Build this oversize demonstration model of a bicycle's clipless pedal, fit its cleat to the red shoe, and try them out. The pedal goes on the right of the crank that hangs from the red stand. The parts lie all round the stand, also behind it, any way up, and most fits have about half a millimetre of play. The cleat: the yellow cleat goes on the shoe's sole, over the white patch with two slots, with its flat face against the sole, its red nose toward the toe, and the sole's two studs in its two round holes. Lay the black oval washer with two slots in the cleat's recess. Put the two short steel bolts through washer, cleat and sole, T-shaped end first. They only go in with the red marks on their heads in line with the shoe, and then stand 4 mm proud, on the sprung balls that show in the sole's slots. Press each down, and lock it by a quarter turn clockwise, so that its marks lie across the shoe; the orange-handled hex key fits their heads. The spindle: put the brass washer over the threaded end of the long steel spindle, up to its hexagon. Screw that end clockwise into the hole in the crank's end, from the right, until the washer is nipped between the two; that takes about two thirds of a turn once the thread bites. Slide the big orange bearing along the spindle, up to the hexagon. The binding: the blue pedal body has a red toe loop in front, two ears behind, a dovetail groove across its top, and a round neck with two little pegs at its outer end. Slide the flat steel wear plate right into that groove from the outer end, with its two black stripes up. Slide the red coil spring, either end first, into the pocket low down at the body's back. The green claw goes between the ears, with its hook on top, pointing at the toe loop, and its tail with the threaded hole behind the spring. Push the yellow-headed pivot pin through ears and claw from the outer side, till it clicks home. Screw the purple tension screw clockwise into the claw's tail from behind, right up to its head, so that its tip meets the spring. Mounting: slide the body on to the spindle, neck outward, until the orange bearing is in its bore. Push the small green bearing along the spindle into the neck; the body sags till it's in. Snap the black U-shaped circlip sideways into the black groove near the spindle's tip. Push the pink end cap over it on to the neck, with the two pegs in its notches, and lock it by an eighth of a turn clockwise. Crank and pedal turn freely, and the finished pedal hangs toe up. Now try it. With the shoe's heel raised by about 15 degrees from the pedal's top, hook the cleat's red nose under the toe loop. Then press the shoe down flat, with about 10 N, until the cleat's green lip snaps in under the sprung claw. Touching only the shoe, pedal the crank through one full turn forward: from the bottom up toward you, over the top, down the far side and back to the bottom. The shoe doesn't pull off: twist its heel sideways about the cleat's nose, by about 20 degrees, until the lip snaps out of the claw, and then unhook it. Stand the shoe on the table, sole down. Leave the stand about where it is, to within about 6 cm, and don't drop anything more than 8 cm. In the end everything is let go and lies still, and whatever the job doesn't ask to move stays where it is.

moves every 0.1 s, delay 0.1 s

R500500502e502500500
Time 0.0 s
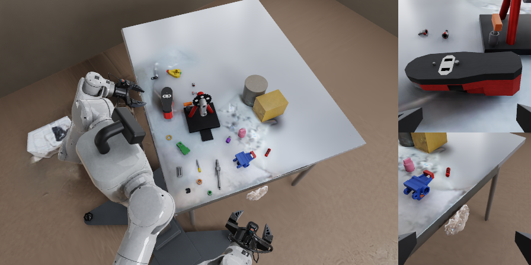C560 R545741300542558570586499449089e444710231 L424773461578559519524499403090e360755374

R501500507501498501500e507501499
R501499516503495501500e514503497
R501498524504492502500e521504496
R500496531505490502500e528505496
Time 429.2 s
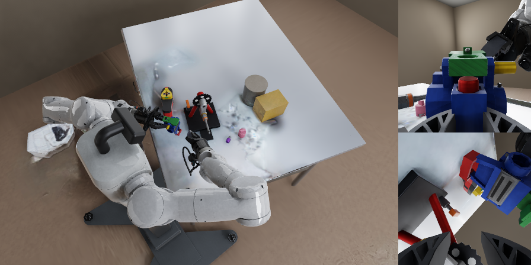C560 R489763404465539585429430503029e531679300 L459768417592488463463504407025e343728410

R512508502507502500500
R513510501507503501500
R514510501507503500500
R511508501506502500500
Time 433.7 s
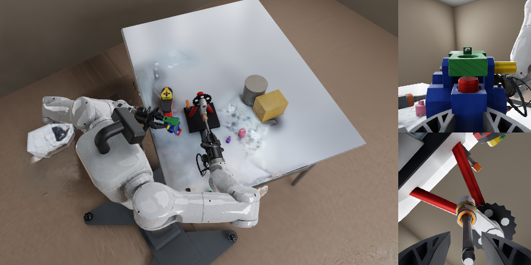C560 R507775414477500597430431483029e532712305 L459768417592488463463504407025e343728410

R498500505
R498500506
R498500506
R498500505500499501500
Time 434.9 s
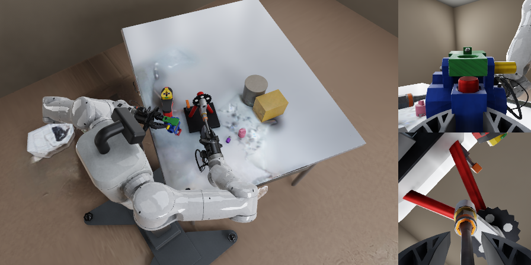C560 R506775419476500597430431483029e531713309 L459768417592488463463504407025e343728410

R499500504
R498500504
R498500504
R498500504
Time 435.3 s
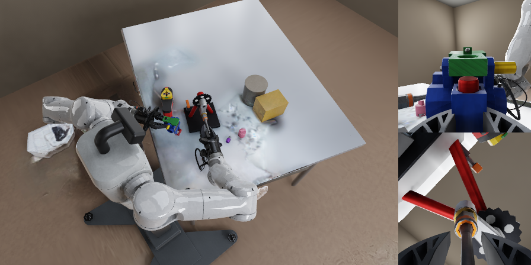C560 R505775420476500597430431483029e531713310 L459768417592488463463504407025e343728410

R499500503
R499500502
hold
R499500501500500501471
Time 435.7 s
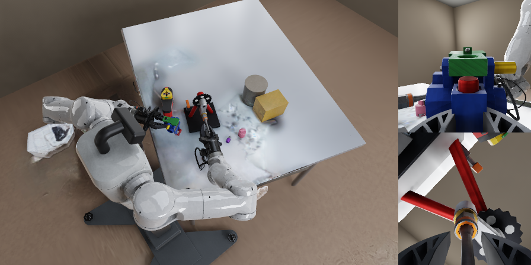C560 R505775421476500597430431483029e531714310 L459768417592488463463504407025e343728410

R499500500500500501471
R499500500500500500484
R499500500500500500491
R499500500500500500491
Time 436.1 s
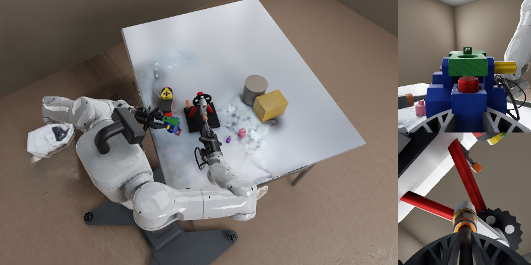C560 R505775421476500597431430483010e531714310 L459768417592488463463504407025e343728410

R499500500500500500491
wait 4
R500500500497500515491
R500500500493500529491
R501500499492501534491
R501500499492501534491
R501500499492500533491
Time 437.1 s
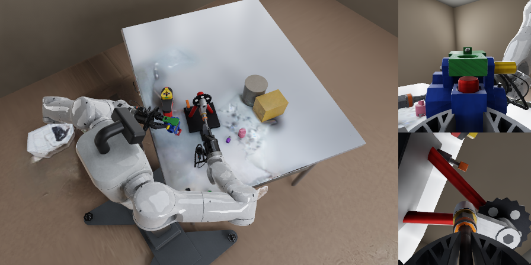C560 R505775421476500597464407491010e530716307 L459768417592488463463504407025e343728410

R502500499492500533491
R502500500492501534491
R502500501492501533491
R500500500500500500491
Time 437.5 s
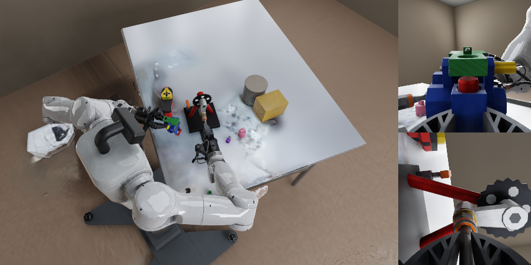C560 R504775421475500597515401503010e530718304 L459768417592488463463504407025e343728410

R500500500500500500491
R498500500498499510491
R500500500499500504491
hold
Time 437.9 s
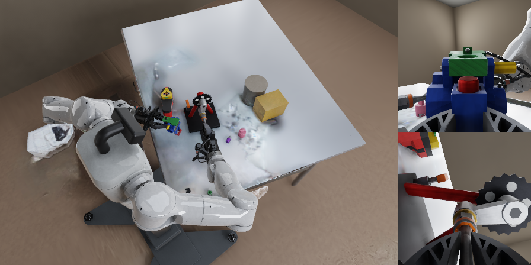C560 R504775421475500597521402505010e530719303 L459768417592488463463504407025e343728410

hold
R503500501
R505501501500501500491
R506501501
R506501501499502500491
R505501500498502505491
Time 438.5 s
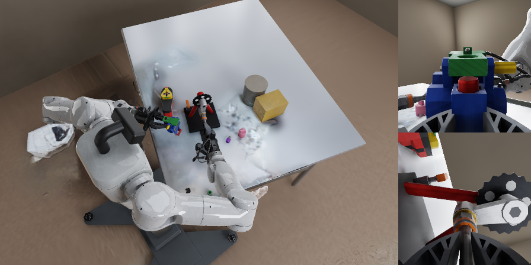C560 R504775421475500597521402505010e530719303 L459768417592488463463504407025e343728410

R505501500497502510491
R504501499497501512491
R500500500500500500491
R500500500500500500491
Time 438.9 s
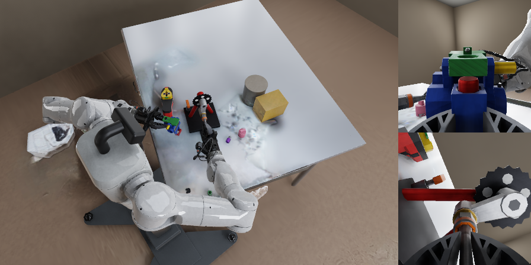C560 R504775421476500597532405508010e530719302 L459768417592488463463504407025e343728410

R500500500499500503491
hold
hold
hold
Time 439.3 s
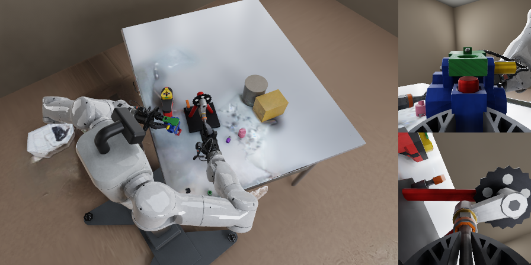C560 R504775421476500597533406508010e530719302 L459768417592488463463504407025e343728410

R501500500500500500514
R501500500500500500514
R501500500500500500511
hold
hold
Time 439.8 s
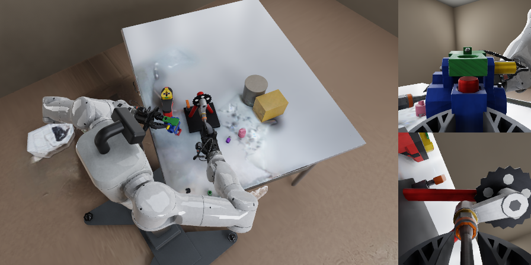C560 R504775421476500597533406508023e530719302 L459768417592488463463504407025e343728410

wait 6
R502500495 L502501496501501502490
R503500490 L504502493502502504490
R504500486 L504501491503504505490
R503500485 L504502490503505505490
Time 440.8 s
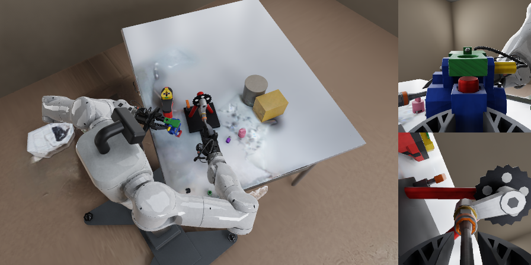C560 R505775419476500597533406508023e530719300 L460768415592492461461504408025e343727411

R503500485 L504502490503504505490
R503500485 L505502491503504505490
R503499488 L503501493502504503490
R503500488 L504501493503504503490
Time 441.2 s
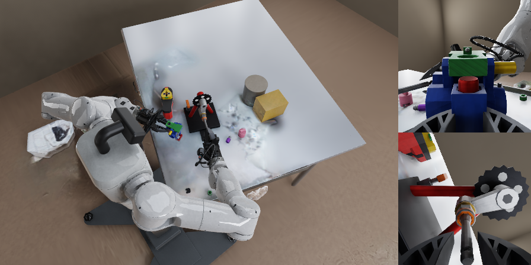C560 R506775413476500597533406508023e530717296 L462769411589500455455505411025e343725413

R503499487500500501500 L505502491503504505490
R503500485 L506501490503505505490
R503500485500500501500 L505502490503505505490
R503500486 L505501491503504505490
